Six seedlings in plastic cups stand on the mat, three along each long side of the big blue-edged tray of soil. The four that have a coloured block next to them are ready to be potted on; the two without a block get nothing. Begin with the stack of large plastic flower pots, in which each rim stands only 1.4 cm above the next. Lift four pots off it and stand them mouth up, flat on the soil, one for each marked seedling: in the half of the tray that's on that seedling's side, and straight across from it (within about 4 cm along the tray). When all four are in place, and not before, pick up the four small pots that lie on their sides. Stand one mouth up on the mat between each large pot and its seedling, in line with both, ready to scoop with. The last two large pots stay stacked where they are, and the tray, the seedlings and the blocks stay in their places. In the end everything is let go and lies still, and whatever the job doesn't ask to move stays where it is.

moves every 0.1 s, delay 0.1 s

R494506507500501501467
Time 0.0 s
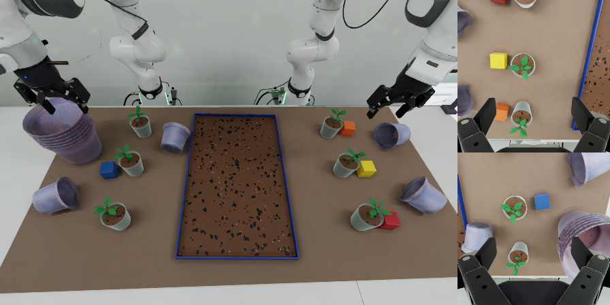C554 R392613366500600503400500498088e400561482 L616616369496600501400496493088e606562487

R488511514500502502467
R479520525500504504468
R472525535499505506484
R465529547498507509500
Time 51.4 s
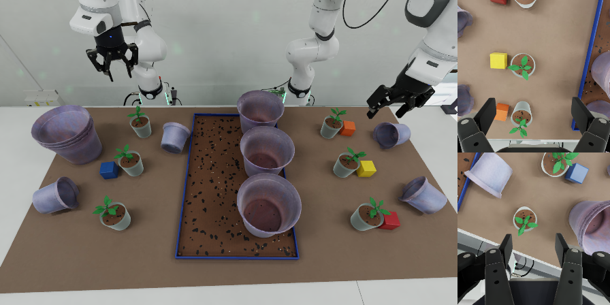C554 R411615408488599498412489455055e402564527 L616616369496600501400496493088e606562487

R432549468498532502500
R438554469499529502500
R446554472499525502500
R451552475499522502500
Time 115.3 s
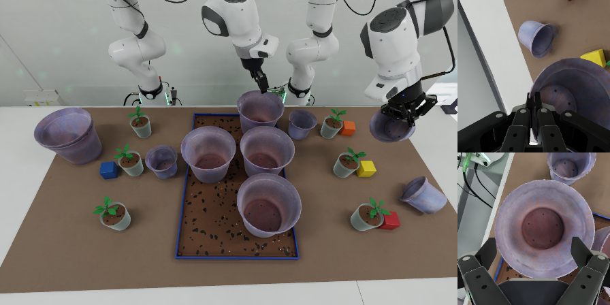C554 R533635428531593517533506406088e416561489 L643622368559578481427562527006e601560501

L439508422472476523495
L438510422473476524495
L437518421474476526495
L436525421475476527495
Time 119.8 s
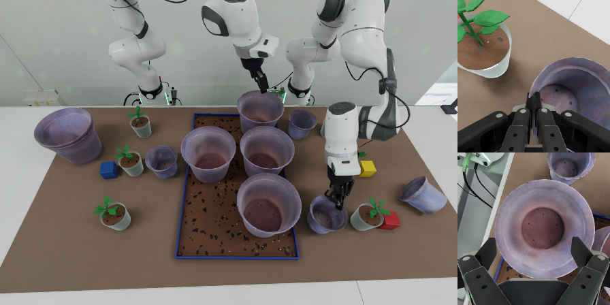C554 R533635429531593517533506406088e416561489 L599679324519585450417487446006e605575459

L499493505500500500539
L497481509500500500527
L496464515500500500515
L496450522
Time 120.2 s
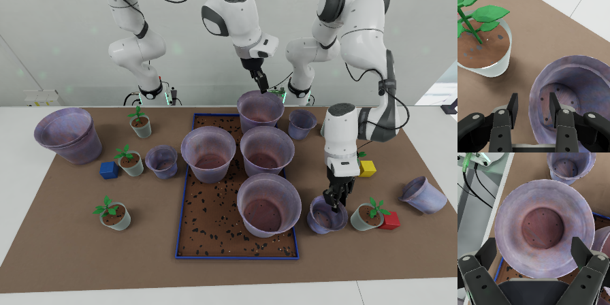C554 R533635429531593517533506406088e416561489 L599679324519585451417487446043e605575459

L504436526500497498500
L513428529500496497500
L534431532501493495500
L549437534501492494500
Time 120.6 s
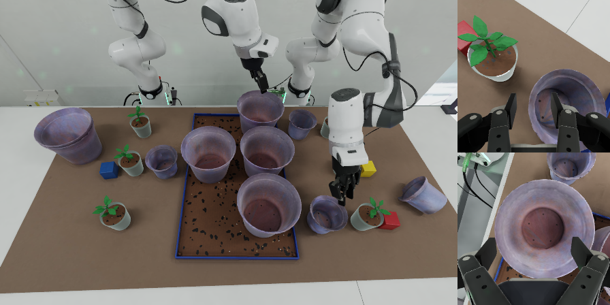C554 R533635429531593517533506406088e416561489 L601664326523584450420488442045e605571466

L566454535501490493500
L577469535501490492500
L579487534501490492500
L577498532500490492500
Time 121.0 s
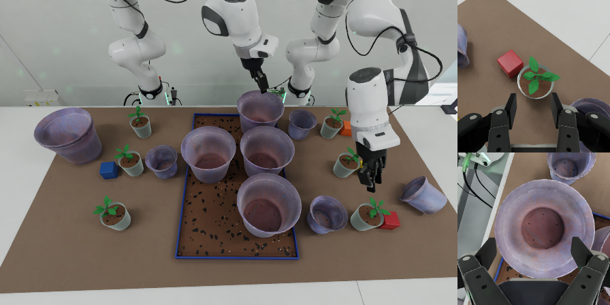C554 R533635429531593517533506406088e416561489 L621651331535581454426494433045e606567474

L567509530499490493500
L559515527499491493500
L548520523498493495500
L541524518498495496500
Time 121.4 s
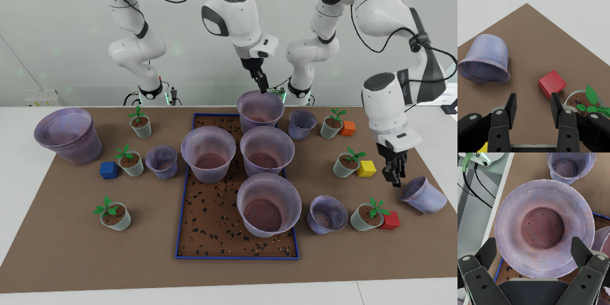C554 R533635428531593517533506406088e416561489 L642654337547578459434500425045e608566475

L533526514498496498500
L529527511498497499500
L522524508
L518520507
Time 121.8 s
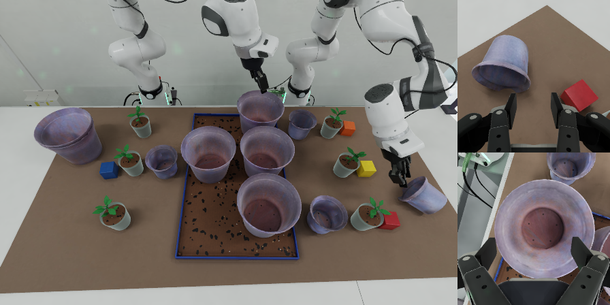C554 R533635428531593517533506406088e416561489 L655664341554575462439503421045e611568472

L510511505
L504503505
L500497504
L498494504
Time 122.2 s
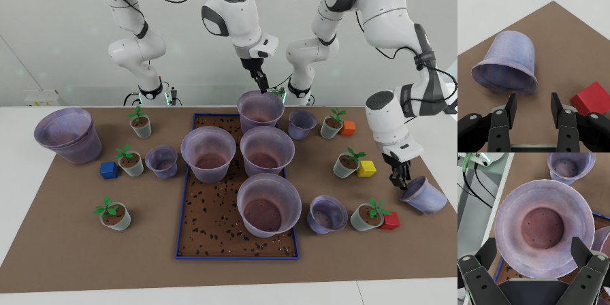C554 R533635428531593517533506406088e416561489 L659669342554575462440503420045e612569470

L498494504
L498494504
L499494505
L499495506
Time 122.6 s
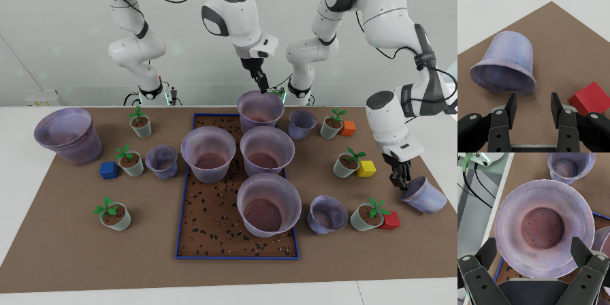C554 R533635428531593517533506406088e416561489 L659669341553575461439502421045e612569470

L499495506
L498495506
L497496504
L498498502
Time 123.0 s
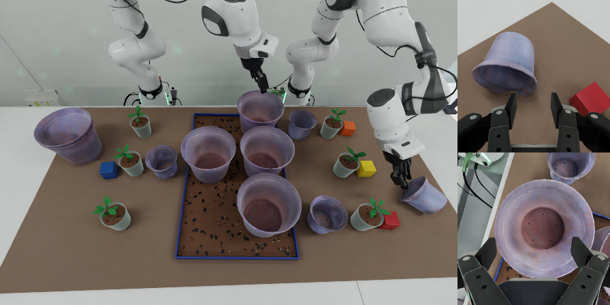C554 R533635428531593517533506406088e416561489 L659668342553575460439501421045e612568471

hold
hold
L501502499
L501501499
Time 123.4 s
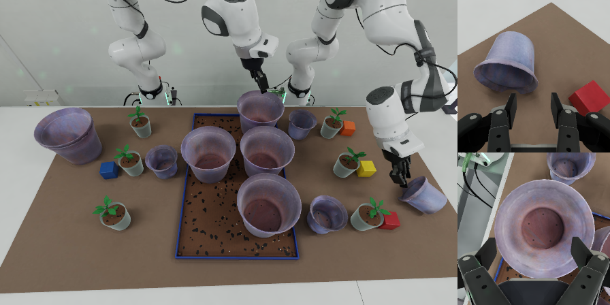C554 R533635428531593517533506406088e416561489 L658667343553575460439501421045e612568472

L501501498
L501501498
L501501498
L501501498
L501501498
L501501498
L507512495
L513522492
L520535487
L525544481
L526546476
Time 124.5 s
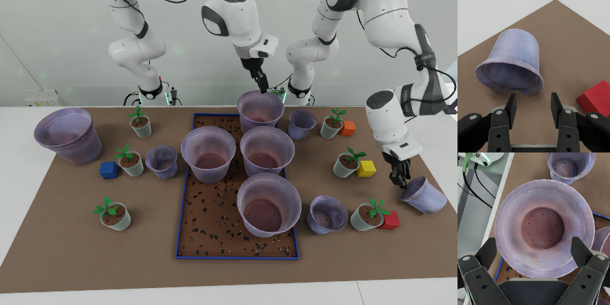C554 R533635428531593517533506406088e416561489 L662672344554575462439503421045e614570470

L526543473
L522535474
L519527475
L512516480
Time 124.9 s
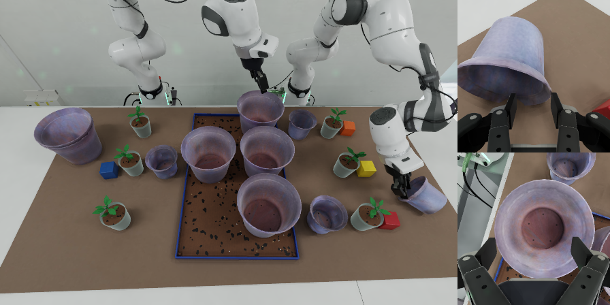C554 R533635428531593517533506406088e416561489 L669684340553576463439504421045e617575461

L507508485
L503503489
L502500491
L501500492
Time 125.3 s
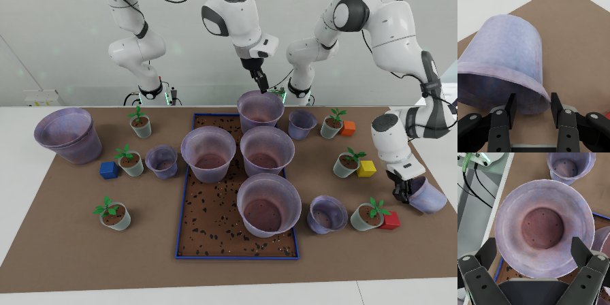C554 R533635428531593517533506406088e416561489 L671687337553576462439504421045e619578457

L501501493
L501502494
L501503496
L500503497
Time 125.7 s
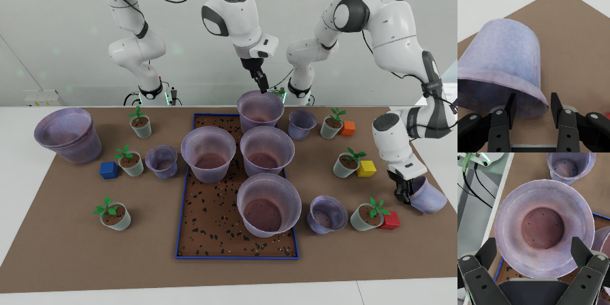C554 R533635428531593517533506406088e416561489 L671687336553575461439502421045e619578457

L499502498
L498500499
hold
hold
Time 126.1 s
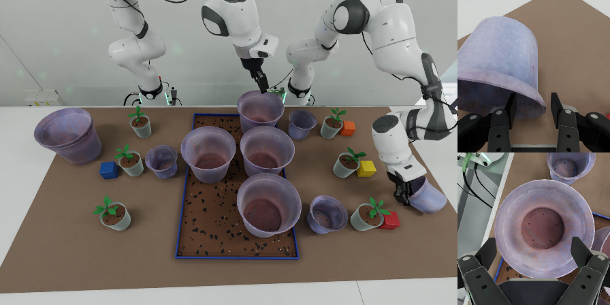C554 R533635428531593517532506406088e416561489 L671688335553575460439501421044e619579456

L501498501
L501499502
L501499502
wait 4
L498499500500500500460
L497498498500500500460
